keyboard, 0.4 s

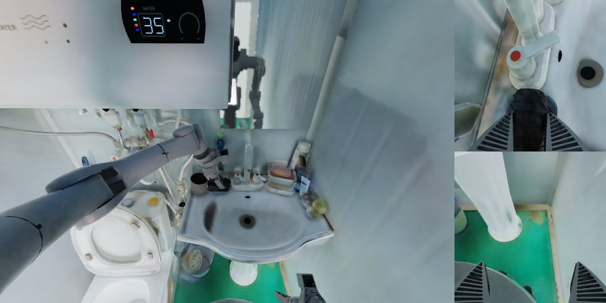R 264 847 256, 1 87 49, 100 -1 -1, 119. L -25 573 610, 30 92 26, 17 22 -96, 42. Base. Camera 744, 0 54 84, 100 0 0

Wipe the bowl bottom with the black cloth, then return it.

R> x1 L> a8 r2 w8 k1 x3
